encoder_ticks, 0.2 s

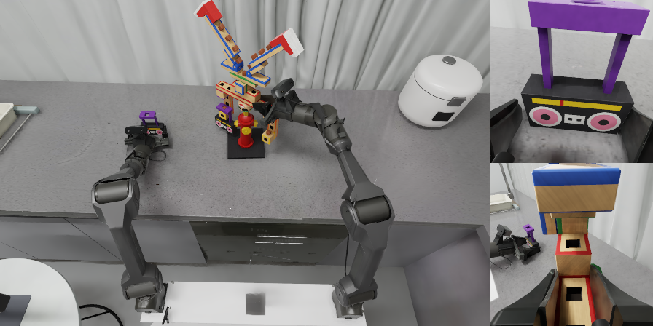R joints 14 108 -107 63 44 -66, 490 -20 251, 56 78 -29, 81 -59 -2, 31. L joints 13 116 -67 21 -28 -17, 555 388 18, 94 6 -33, 6 -100 -1, 99. Camera -145 11 870, 55 1 -83, 3 -100 0
2212,3280,828,2765,2545,1295,31,2198,3372,1288,2289,1726,1856,99

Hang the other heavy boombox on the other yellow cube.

2212,3280,828,2765,2545,1295,0,2193,3364,1280,2291,1735,1853,100
